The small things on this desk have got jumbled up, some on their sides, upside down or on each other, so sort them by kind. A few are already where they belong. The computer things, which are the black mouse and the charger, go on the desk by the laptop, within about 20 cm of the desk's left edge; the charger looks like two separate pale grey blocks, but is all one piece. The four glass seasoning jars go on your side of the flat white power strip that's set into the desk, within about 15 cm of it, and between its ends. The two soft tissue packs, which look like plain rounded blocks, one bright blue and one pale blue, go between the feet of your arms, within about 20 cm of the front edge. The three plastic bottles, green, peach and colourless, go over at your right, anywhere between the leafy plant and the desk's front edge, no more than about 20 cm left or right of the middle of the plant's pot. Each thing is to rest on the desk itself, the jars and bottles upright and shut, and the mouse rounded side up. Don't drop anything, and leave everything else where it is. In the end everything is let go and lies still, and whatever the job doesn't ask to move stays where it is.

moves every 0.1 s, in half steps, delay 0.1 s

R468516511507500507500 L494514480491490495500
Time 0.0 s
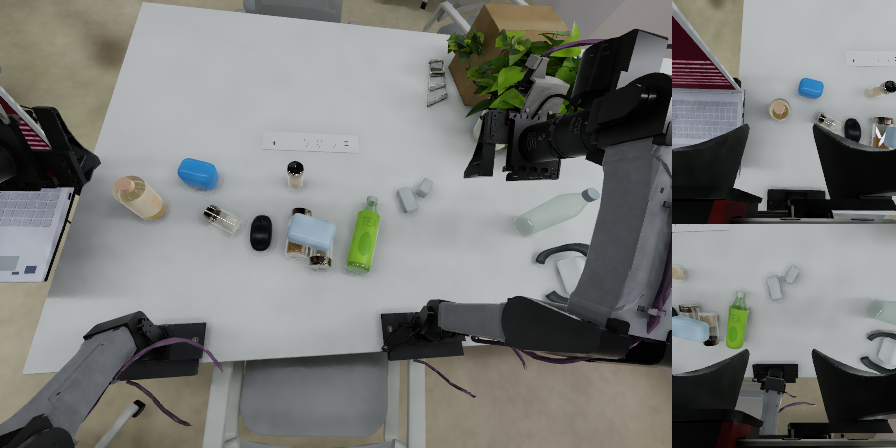C567 R586602319497589545600503501087 L409603315494559580600501506087

R436530519514500511500 L489530460484480488500
R388538510520494517500 L484530457484476488500
R361528496525492520500 L478524460488474493500
R349520486529490522500 L478524463487474494500
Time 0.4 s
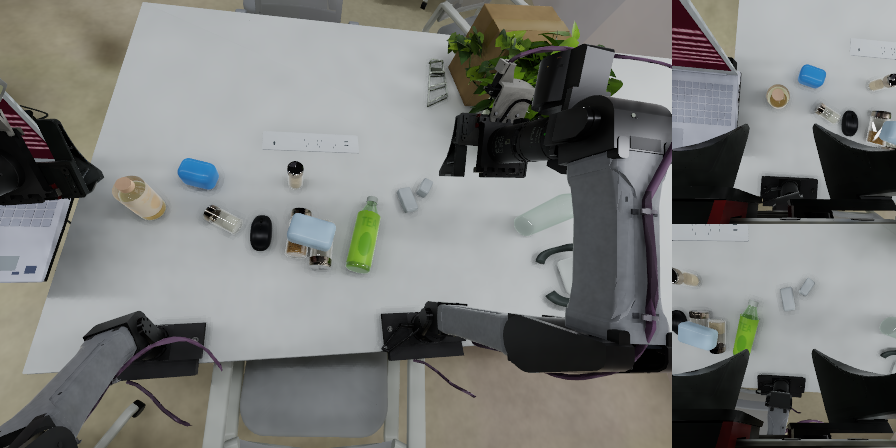C567 R574609324490585552599507509087 L408608310493567574599496513087

R351520483529490522500 L479530461485474493500
R353526482524488522500 L474536451482470491500
R358528483522488521500 L471538440480464490500
R360534486523486516500 L464544421476456490500
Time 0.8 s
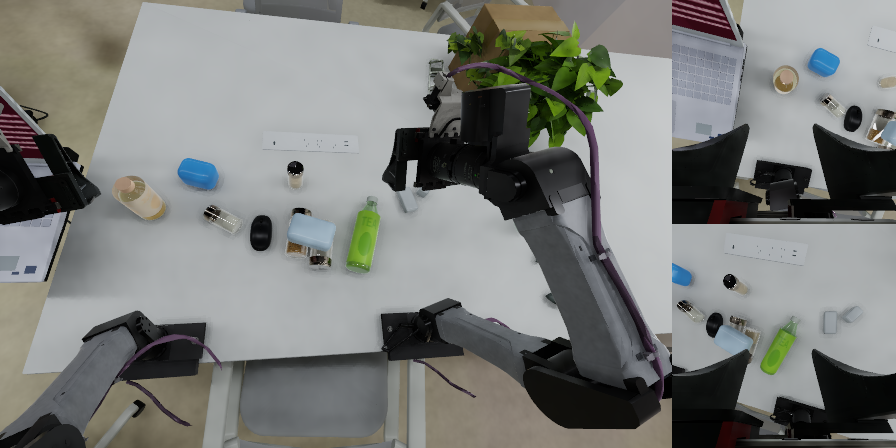C567 R545613322471572563595515526087 L405614302487576564596494527087

R361538489522484514500 L455550409469448490500
R362536487522486514500 L440552407466440491500
R364536489521486515500 L428552411466438491500
R363530490522486514500 L430538426473444495500
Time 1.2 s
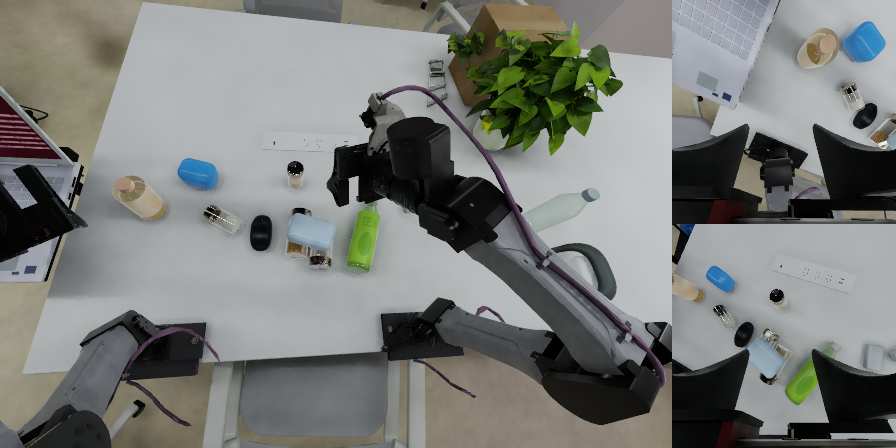C567 R514618320451555568586520547087 L397623286477588541582495558087

R363522493525484513500 L442528438480454497500
R367534491527482510500 L466512465490472501500
R375554486525480506500 L484506481494486501500
R369536492527480505500 L494504491496494500500
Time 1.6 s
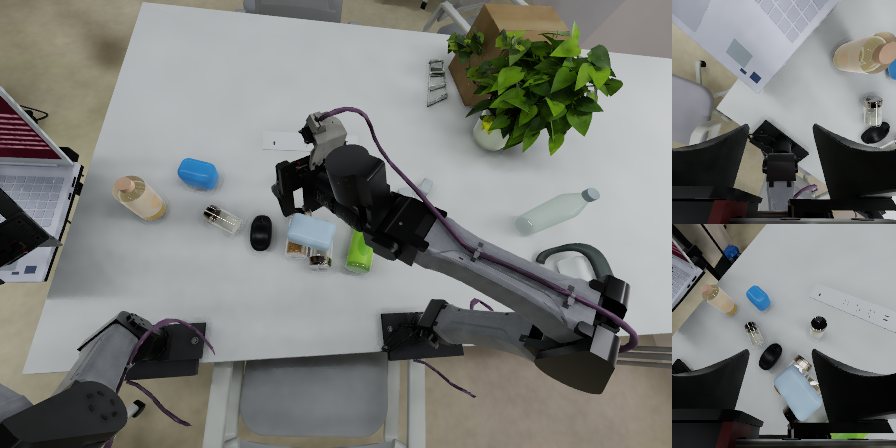C567 R491621319438539568578521559087 L390626279471591529570499571087

R358504497530480512500 L495504492
R352498496531478514500 L496504495
R349496493531478514500 L496502495
R351512490530476512500 L498502496
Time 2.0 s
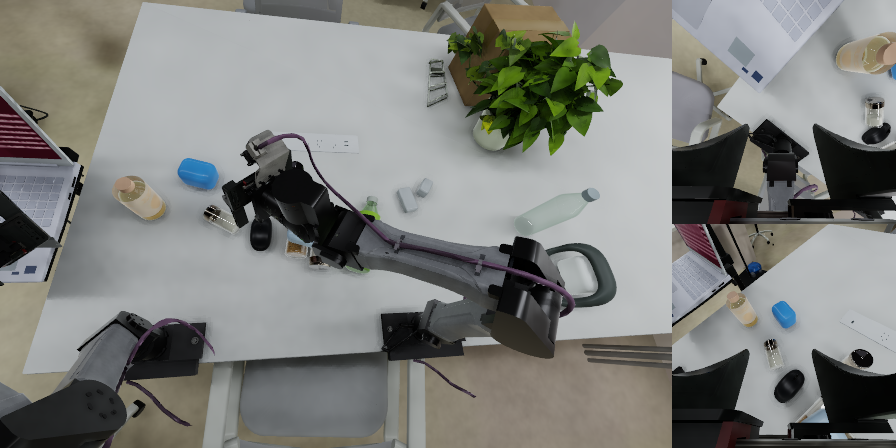C567 R466626318426523564567516572087 L390627279471592528569500572087

R351522490529476511500
R352532488528476508500
R351534486527474505500
R350534487524474508500
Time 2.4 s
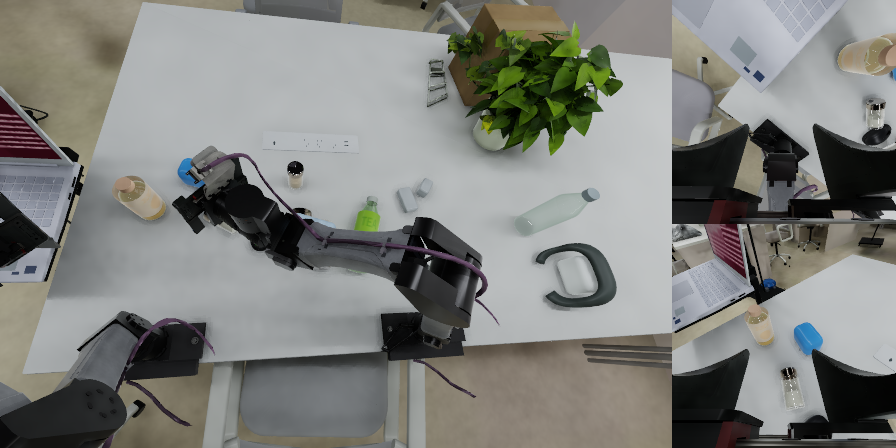C567 R442633317418509557558509581087 L389627278471592527568500573087

R351534490521474511500
R384556497511480505500
R419580502504488493500
R455554500501492494500
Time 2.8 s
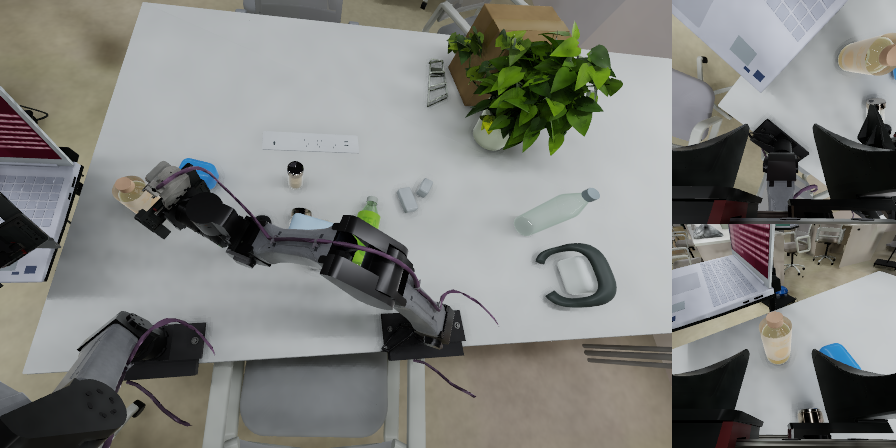C567 R421645317412504548548503588087 L389627278471592527568500573087

R473516498
R484484495502496504500
R484474495503498507500
R487480494501498506500
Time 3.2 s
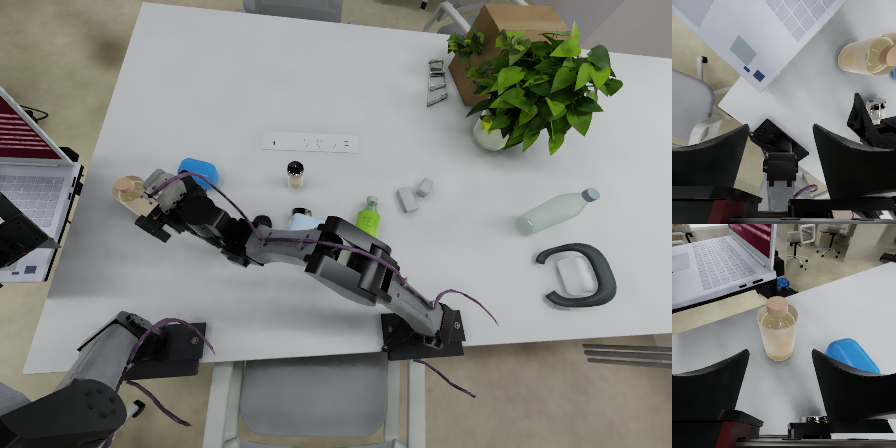C567 R418652318412508547547501588087 L389627278471592527568500573087

R489482495
R490488496
R493496496
R496500495
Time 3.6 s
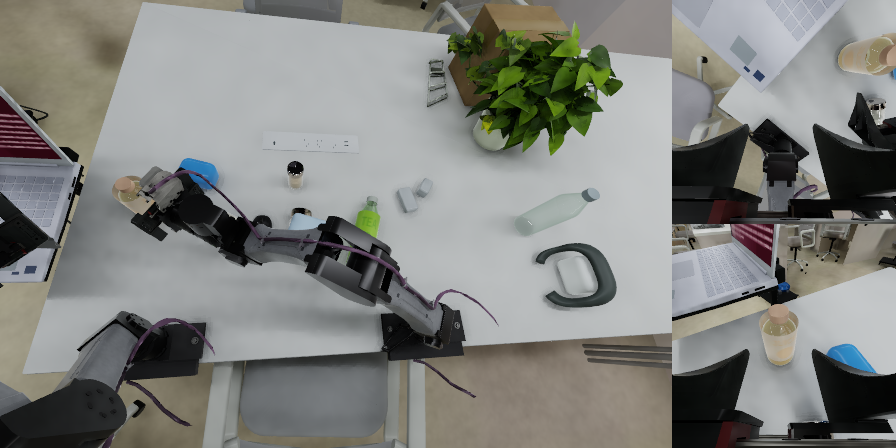C567 R417649318412505546546501589087 L389627278471592527568500573087

R498504496
R498506499
R500506500
R502504501
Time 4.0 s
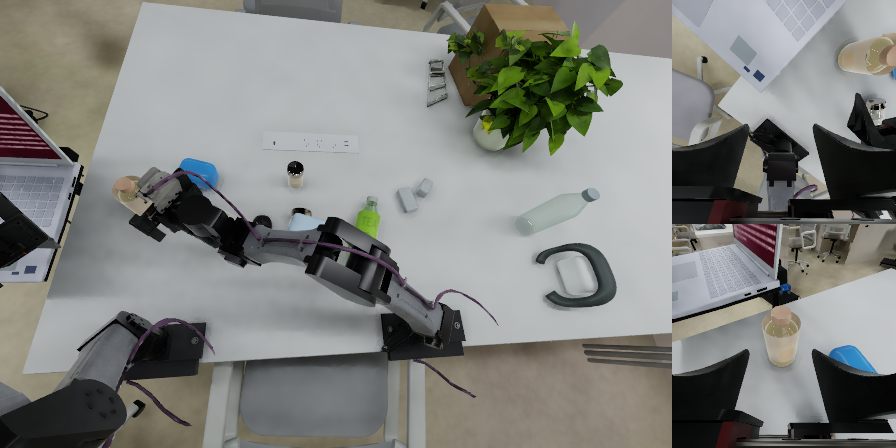C567 R417649317411505546546501589087 L389627278471592527568500573087

hold
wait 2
R480502518
R457504535
R452514536
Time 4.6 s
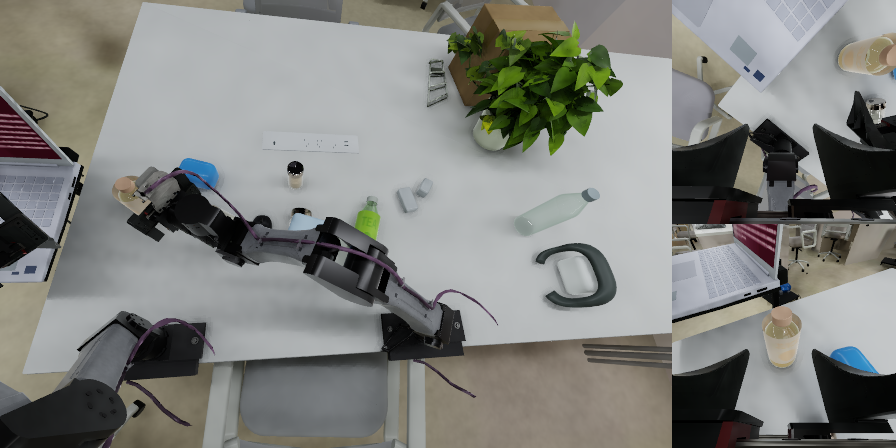C567 R413649318411505545546501589087 L389627278471592527568500573087

R459524529
R470526526
R477522526
R481514526
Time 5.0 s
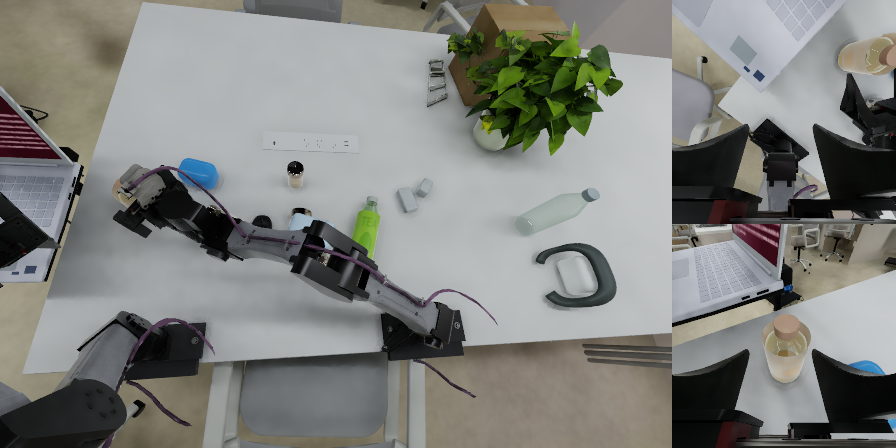C567 R406653320411506545545501589087 L389627278471592527568500573087

R483510524
R484508526
R486510527
R490514524
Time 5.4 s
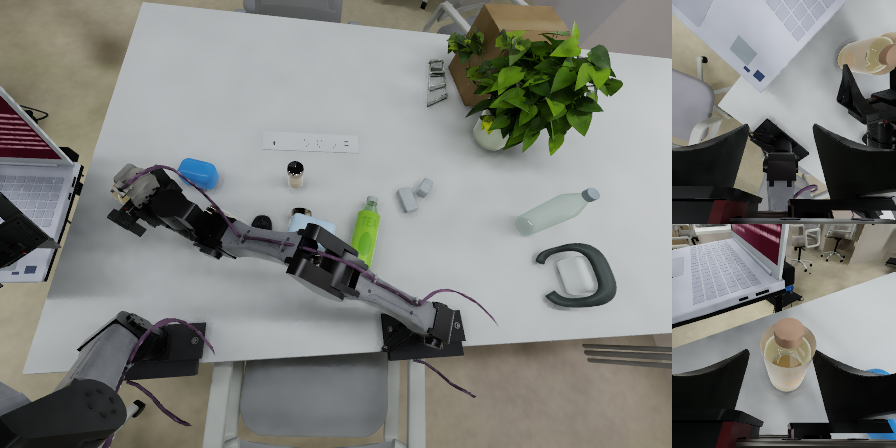C567 R402655322411505544544501590087 L389627278471592527568500573087

R490514524
R495518523
R499518521
R503516518
